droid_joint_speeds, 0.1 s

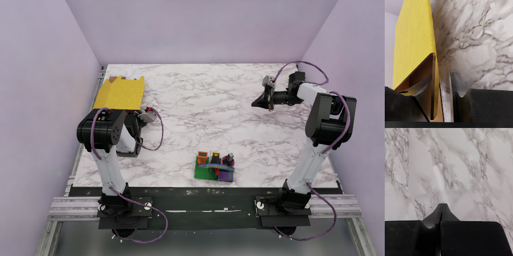R joints -11 120 84 -40 -66 -76, 438 -247 87, 27 87 -41, 96 -29 1, 0. L joints -4 118 27 74 -9 55, 420 336 23, 95 10 -30, -19 -56 -81, 20. Camera -107 49 848, 48 -1 -88, -1 -100 0

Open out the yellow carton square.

[0.00, 0.00, 0.00, 0.00, 0.00, 0.00, 1.00, 0.01, 0.03, 0.04, 0.03, 0.01, -0.01, 0.77]
